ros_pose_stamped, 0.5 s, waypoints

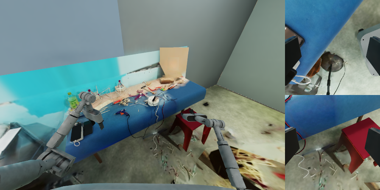R 663 -391 89, 80 2 -60, 3 -100 1, 88. L 511 387 124, 0 1 -100, -41 -91 -1, 88. Base. Camera 27 0 783, 81 3 -59, 2 -100 -2
right_pose: {position: {x: 0.6631, y: -0.3908, z: 0.0890}, orientation: {x: -0.895, y: -0.016, z: -0.446, w: 0.005}}
right_gripper: {position: 0.0876}
left_pose: {position: {x: 0.5108, y: 0.3875, z: 0.1242}, orientation: {x: -0.978, y: 0.209, z: -0.002, w: 0.003}}
left_gripper: {position: 0.0877}
base: {forward: 0.0000, left: 0.0000, turn_left: 0.000}

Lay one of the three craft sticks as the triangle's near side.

left_pose: {position: {x: 0.5107, y: 0.3874, z: 0.1241}, orientation: {x: -0.978, y: 0.209, z: -0.002, w: 0.004}}
base: {forward: 0.0244, left: 0.0011, turn_left: -0.046}
